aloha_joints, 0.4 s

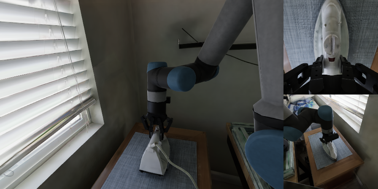R joints -221 -73 136 -145 -82 48, 390 -115 117, 0 20 -98, -100 -1 0, 31. Camera 269 344 500, 33 -87 -37, -94 -32 -8
[-3.860, -1.278, 2.369, -2.526, -1.424, 0.838, 0.36]

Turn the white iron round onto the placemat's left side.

[-3.805, -1.404, 2.320, -2.324, -1.457, 0.600, 0.00]
